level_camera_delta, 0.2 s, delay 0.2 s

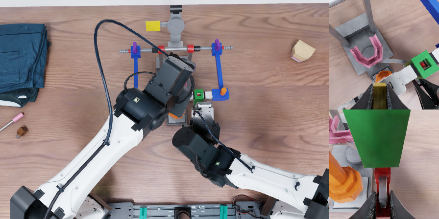R 96 788 258, -2 54 84, 100 -2 4, 12. L 28 670 291, 27 80 54, 88 2 -47, 11. Camera 891, 0 94 33, 100 0 0

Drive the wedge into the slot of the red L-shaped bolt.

R502467506505503505488 L501511499497500501489
